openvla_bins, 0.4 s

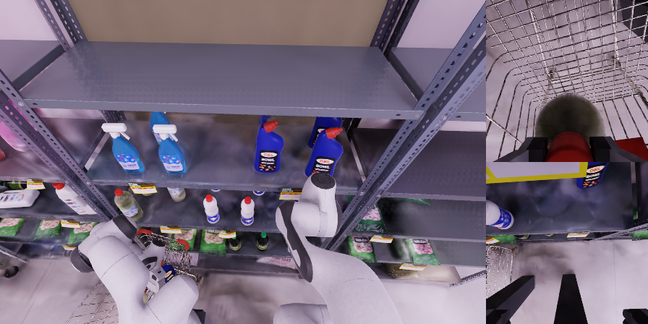R 231 226 896, 0 62 79, 100 6 -5, 78. L -535 687 1270, -33 93 16, 86 37 -35, 30. Camera 1149, 0 -65 -76

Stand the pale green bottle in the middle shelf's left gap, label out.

128 128 128 128 128 128 255 134 98 81 114 111 121 0
